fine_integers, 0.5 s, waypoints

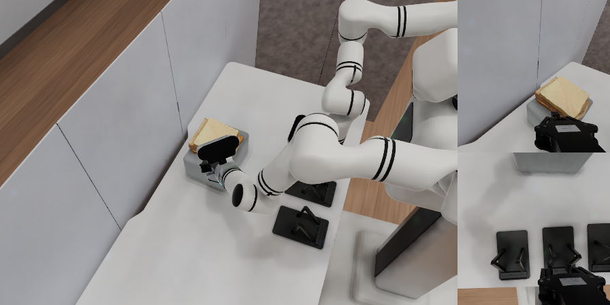R 215 13 107, -1 0 -100, -2 -100 0, 33. L 519 95 171, 54 -57 -62, -72 -70 1, 2. Camera 262 628 1021, 21 -55 -81, -94 -35 0
21536,1341,10727,-31385,314,153,3342,51934,9467,17123,23519,-9903,11327,225

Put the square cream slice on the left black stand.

27619,-2427,15903,-30575,1685,-1536,4140,52007,9419,17136,23545,-9884,11320,192
